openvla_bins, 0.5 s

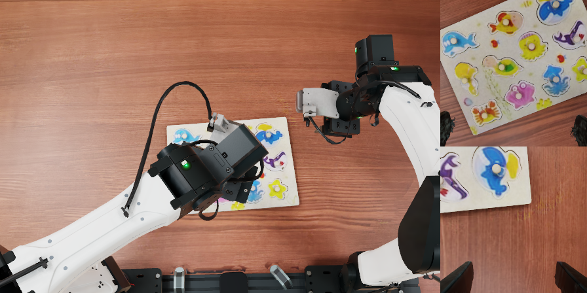R 216 -64 822, -33 13 93, 3 -99 15, 60. L -4 42 725, 11 -6 99, 94 33 -9, 92. Camera 880, -1 -33 -94

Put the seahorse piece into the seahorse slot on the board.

128 129 128 128 128 128 166 128 128 128 129 128 128 255
